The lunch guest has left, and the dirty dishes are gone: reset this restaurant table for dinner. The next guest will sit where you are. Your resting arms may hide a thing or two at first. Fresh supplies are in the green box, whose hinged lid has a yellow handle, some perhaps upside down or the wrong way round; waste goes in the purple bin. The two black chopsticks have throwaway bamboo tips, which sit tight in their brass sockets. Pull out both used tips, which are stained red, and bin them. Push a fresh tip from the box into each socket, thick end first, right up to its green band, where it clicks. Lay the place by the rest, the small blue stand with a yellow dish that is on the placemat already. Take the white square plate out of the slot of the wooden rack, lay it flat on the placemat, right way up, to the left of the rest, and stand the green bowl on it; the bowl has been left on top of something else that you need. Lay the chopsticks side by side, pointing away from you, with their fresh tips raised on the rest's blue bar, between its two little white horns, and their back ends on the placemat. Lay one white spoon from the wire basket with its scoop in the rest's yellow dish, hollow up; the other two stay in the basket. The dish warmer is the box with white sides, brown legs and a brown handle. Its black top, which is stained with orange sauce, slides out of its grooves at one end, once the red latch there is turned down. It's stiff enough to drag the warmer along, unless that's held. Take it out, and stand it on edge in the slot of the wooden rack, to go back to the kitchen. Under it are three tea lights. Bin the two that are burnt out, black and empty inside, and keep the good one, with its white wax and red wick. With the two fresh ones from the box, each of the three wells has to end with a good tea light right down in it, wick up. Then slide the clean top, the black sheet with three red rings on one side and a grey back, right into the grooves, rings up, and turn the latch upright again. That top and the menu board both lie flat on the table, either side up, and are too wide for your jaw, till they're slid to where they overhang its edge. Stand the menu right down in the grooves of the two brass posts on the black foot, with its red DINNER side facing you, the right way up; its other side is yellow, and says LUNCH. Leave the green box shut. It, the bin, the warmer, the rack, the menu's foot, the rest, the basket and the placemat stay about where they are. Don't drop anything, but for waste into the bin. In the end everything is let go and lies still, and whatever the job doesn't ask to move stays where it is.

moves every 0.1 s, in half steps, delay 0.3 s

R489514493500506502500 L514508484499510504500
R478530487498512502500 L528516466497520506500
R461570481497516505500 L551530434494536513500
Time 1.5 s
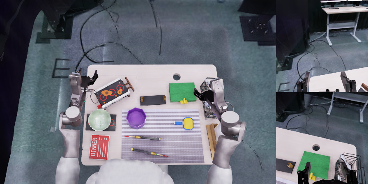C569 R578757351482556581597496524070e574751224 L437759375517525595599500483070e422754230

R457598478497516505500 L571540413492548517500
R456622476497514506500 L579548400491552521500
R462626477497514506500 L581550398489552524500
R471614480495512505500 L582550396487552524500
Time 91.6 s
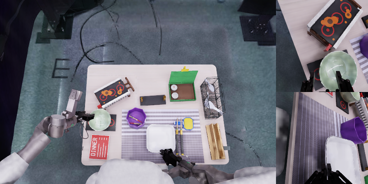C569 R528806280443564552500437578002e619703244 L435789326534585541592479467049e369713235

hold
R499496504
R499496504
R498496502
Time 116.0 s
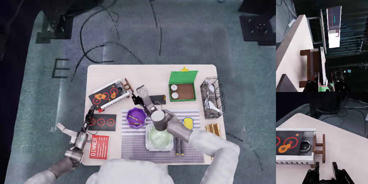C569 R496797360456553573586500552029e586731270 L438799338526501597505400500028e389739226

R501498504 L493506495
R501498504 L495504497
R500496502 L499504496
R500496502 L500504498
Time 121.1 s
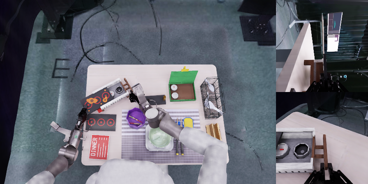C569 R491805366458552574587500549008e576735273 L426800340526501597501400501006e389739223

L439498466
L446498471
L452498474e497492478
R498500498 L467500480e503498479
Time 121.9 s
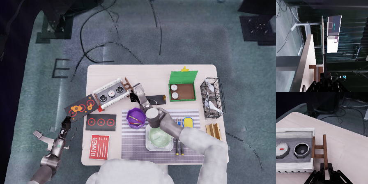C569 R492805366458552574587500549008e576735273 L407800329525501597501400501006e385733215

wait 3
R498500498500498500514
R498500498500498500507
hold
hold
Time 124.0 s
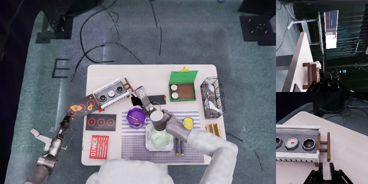C569 R495792353443554562575505566017e592725269 L417786328541496591516402489006e379727215

R539372458497444510512 L600424508539542535494
R534372457500442512514 L602428506543540532494
R535370461502444516509 L602424508547540530494
R532390467502452516505 L604426508548538524494
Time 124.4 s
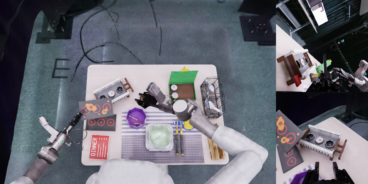C569 R500771342420551531543513589036e605713266 L436774328565491575532413462006e377726219

R527404474502460514500 L604422510551538521494
R518432483502472512500e495498509 L604422508555536517494
R509450491501482510500e493504507 L600422510557536514494e537538565
R501474492499488506500 L590434510550532509494e541536565
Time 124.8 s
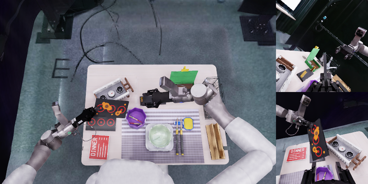C569 R506749332409542498505517598044e609705267 L457760328586485548530439426006e378728229

R499482494499492504500 L577438514543526504494
R498488500 L554456511531518504494
R496492503 L538468509522512501494
R496496501 L523482507514506500494
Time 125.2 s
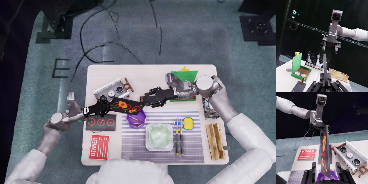C569 R508742330408538489495517598044e609704268 L476748328596481519514472405006e384734241

R496496501 L517488506508504501494
R496496501 L508494503
R496496501 L504496501
R496496501
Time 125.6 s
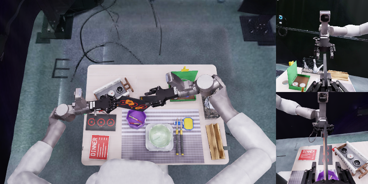C569 R508742330408538488494516598044e608704268 L481743329597480511508483402006e388735247

R496496501
R498496500
hold
hold
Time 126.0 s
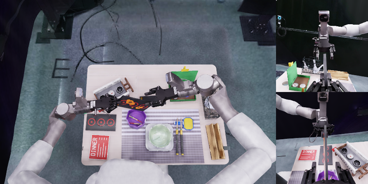C569 R507741330408537488494516598044e608704268 L482743329597480511507484402006e388735248

hold
R486504498
R473510498
R461516493500498498485
R458522492499498496485
R462520491500498498491
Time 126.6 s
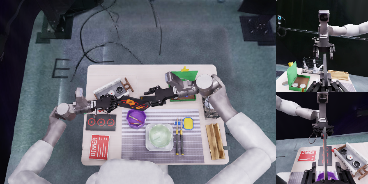C569 R505741330408537489494516599044e607705269 L482743329597480511507484402006e388735248

R471516492
R481514495
R487510494
R494510497
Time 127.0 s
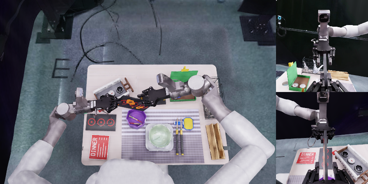C569 R498744330408538488494516599030e605706272 L482743329597480511507484402006e388735248

R497508496
R500508498500498498469
R500506498500498498469
R500504498500500498482
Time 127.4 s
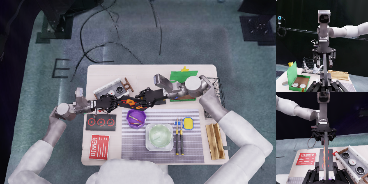C569 R496744329408538488493516599024e604707273 L482743329597480511507484402006e388735248

R500502498500500500495
R500502498500500500495
R500504498500500500495
hold
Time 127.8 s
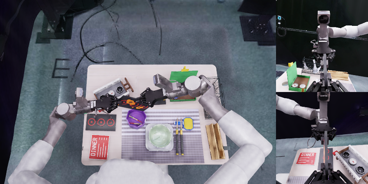C569 R496745329409538488493516599006e604707273 L482743329597480511507484402006e388735248

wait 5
L500500502500500500522
L500500500500500500522
L500500500500500500518
hold
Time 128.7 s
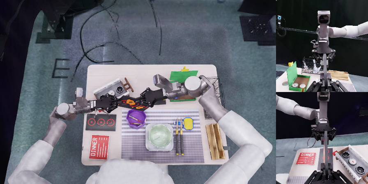C569 R496745329408538488493516599006e604707273 L482743329597480511507484402009e388735248

hold
hold
hold
hold
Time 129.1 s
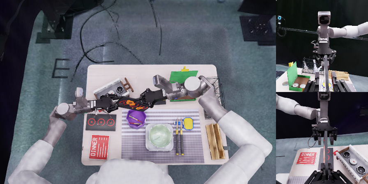C569 R496745329409538487493516598006e604707273 L482743329597480511508484402027e387735247

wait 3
L477504497
L457510496
L434514505488494516500
L425510512476490530500
R521506493495506495495 L444500520467484541500
R544512486492512489495 L471498526462482550500
R583524474487524480495 L485504522462482550500
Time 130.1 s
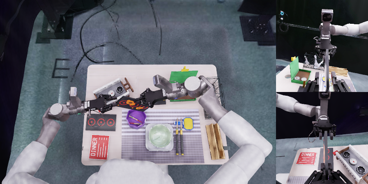C569 R496745329409538487493516598006e606706271 L470745330598491515513476404027e381729245

R612536462480532472495 L483510527464478549500
R627540456478536469495 L483526527464474547500
R627540454480538471495 L486528528466470547500
R627540454482540472495 L486538528468468547500
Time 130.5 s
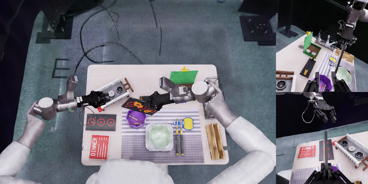C569 R515751324415553499516526595006e614700258 L464750337588538529544457422027e373718245

R629544452482542472495 L492540529472466544500
R629542452482544474495 L490552532474462542500
R628542450483544476495 L490564532474460544500e559532575
R631544452485546478495 L485588534473454550500e556512587
